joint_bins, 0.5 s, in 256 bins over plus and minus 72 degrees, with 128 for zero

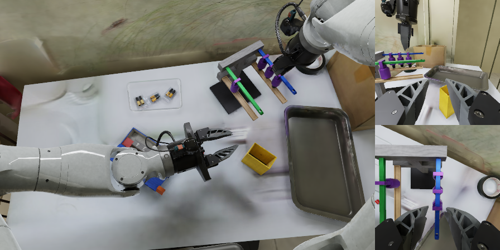R joints 53 -68 -94 -90 125 34 29, 464 -318 206, 15 7 -99, 42 -91 0, 33. L joints 9 -56 38 -114 -63 -27 12, 303 -153 166, 21 -97 -12, -98 -21 0, 29. Camera 102 -4 864, 34 -6 -94, -12 -99 2

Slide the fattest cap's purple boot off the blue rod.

122 129 129 128 130 123 122 0 131 109 119 136 115 141 138 97
